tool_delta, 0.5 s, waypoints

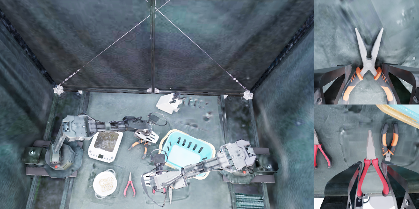R 24 1115 135, 2 99 17, 100 -2 1, 30. L -55 1241 362, -2 100 -1, 86 1 -51, 51. Camera 1255, 1 90 43, 100 -1 0

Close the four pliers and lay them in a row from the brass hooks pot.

R473491604500501505470 L496500501501499502501
